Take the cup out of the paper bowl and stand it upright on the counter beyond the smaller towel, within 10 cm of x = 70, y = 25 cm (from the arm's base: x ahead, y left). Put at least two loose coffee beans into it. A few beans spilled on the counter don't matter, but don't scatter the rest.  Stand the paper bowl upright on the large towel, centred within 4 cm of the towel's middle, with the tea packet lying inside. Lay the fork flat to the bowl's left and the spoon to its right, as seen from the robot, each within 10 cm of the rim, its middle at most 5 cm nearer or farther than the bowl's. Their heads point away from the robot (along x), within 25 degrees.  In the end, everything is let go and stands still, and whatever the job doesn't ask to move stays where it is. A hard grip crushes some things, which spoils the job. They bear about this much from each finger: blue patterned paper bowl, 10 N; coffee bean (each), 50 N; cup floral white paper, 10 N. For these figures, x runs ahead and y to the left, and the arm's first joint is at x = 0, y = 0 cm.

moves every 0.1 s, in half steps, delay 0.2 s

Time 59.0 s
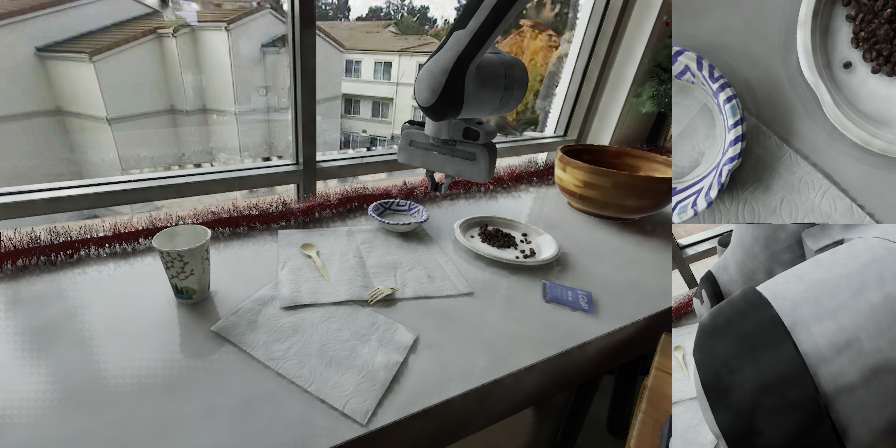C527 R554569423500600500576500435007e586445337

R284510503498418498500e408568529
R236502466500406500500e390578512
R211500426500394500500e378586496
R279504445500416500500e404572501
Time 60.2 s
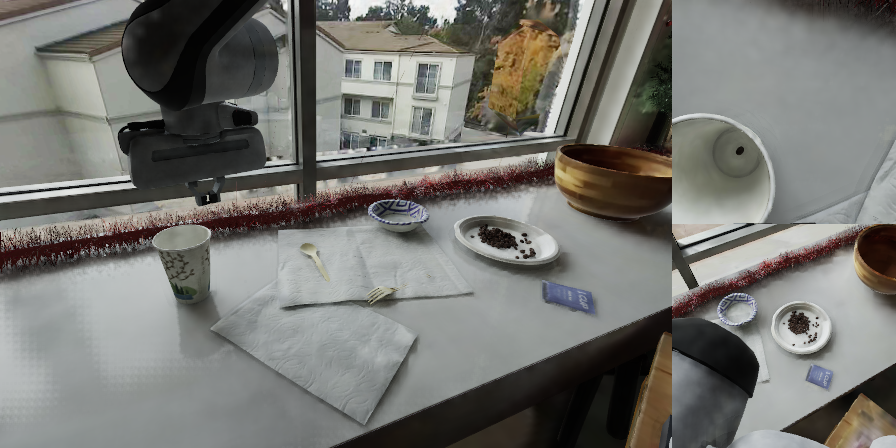C527 R445560378500600500579500562007e544466325

R466518505500484500500
R482518522500492500500
R488518526
R490518524
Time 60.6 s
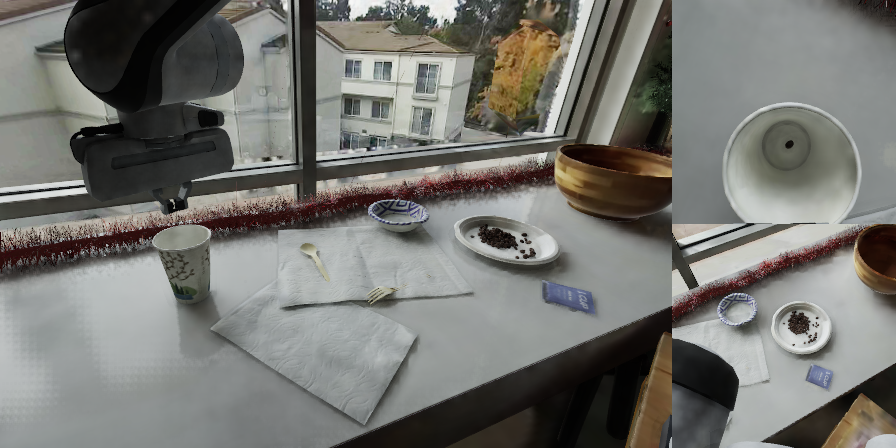C527 R437559371500600500570500572007e540469323

R490516522
R490516522
R490516520
R490518520
R490518520
R490518520
R490518520
R490516520
R492514518
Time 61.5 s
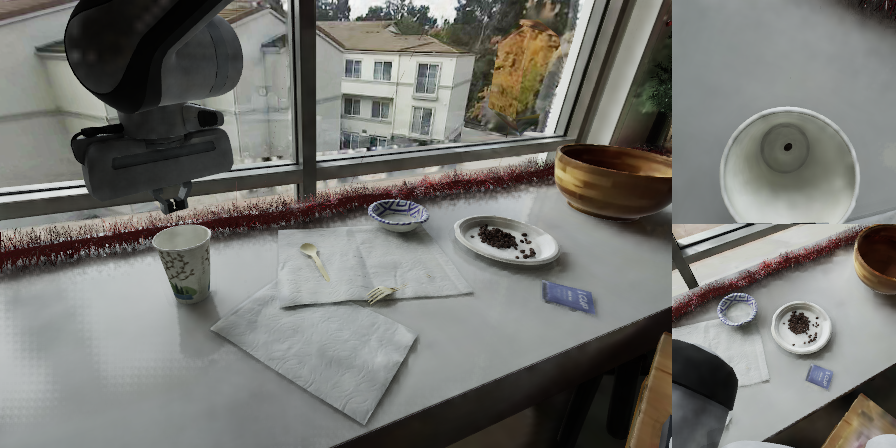C527 R437560372500600500569500572007e540470323

R492510514
R492506508
R492502504
R494500502
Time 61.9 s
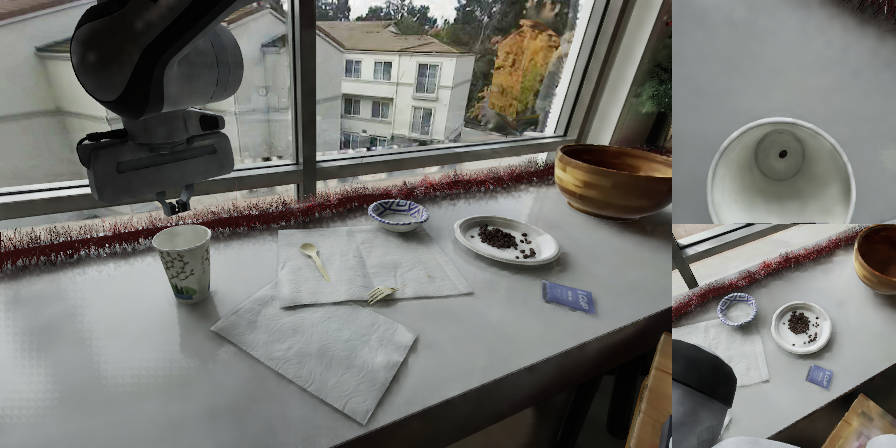C527 R437562374501600500569499573007e539472324

R494500502
R496500502
R496500502
R496502502
R496502502
R496502502
R496502502
R496502502
R496502502
R496500500
hold
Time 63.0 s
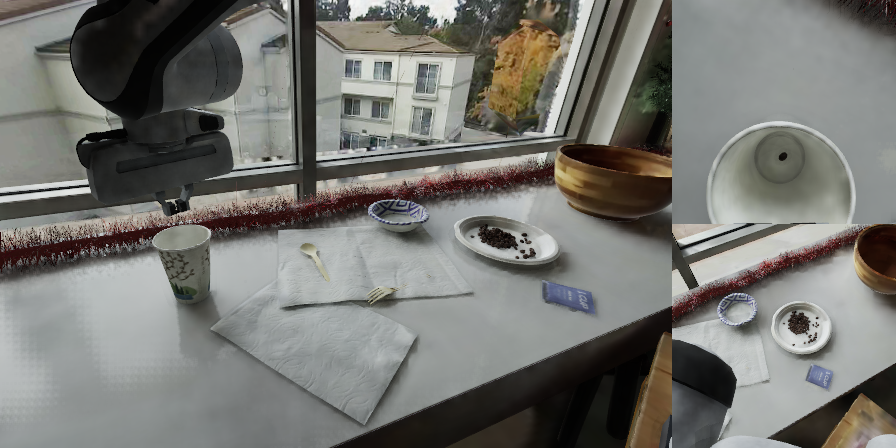C527 R436562374501600500568499573007e539472324

hold
hold
hold
hold
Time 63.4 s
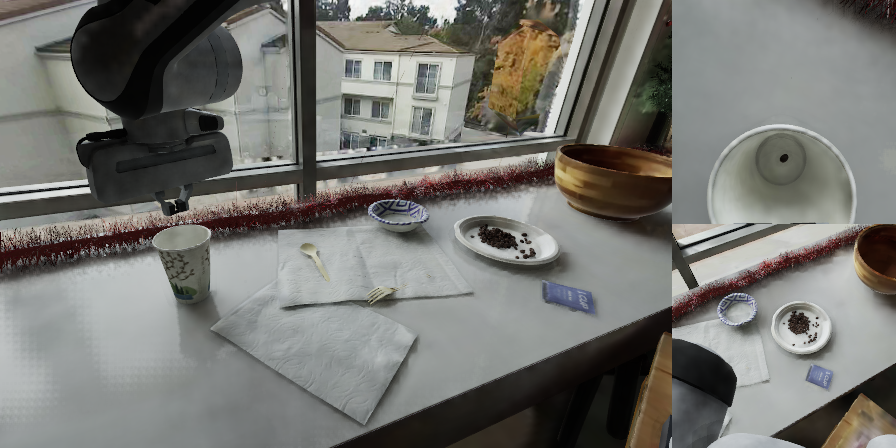C527 R436562374500600500568500573007e539473325

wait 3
R500520500
R500540500
R500560500
R498574502
R494578504
R492578504
R490572504
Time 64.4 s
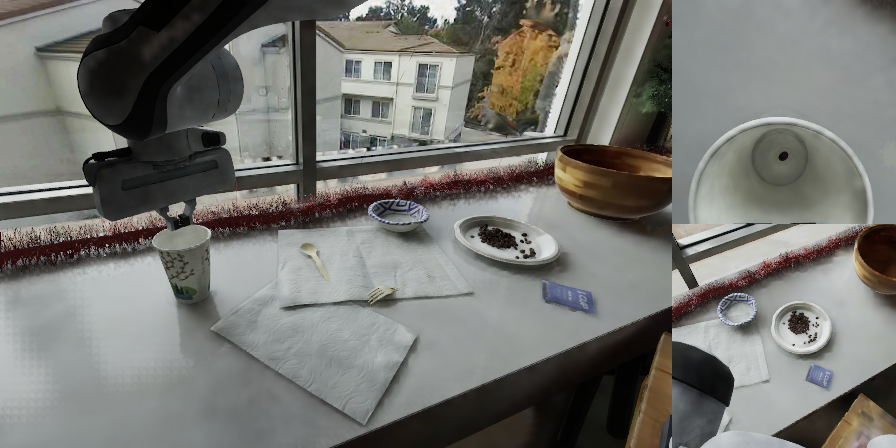C527 R437569373502600499568499573007e537476325

R490568504
R490544506
R490524506502500506500
R488506506504500506511
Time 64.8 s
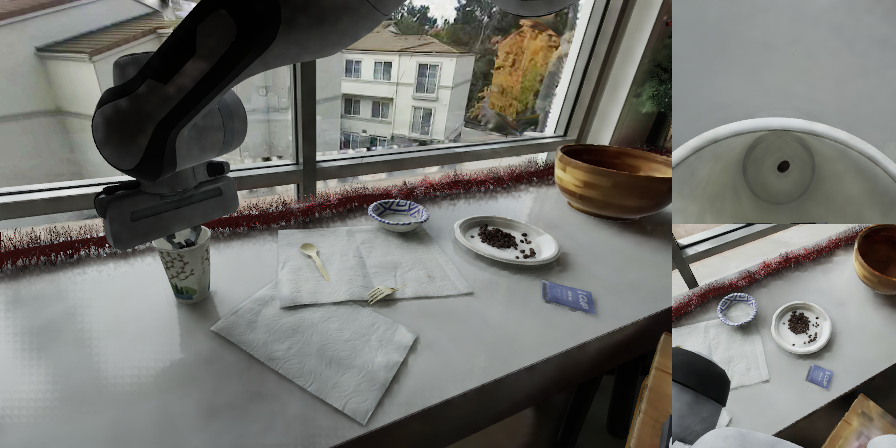C527 R437581373503600499568499573007e535481326

R490498506504500506511
R490496504502500504509
R492498502
R494500502
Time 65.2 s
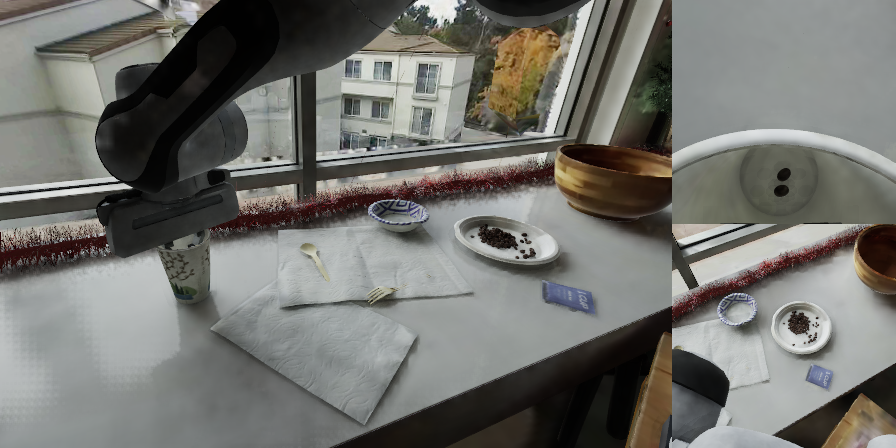C527 R437583374502600499568499573017e535483327

R494502502
R496488502
R496472502
R496458502
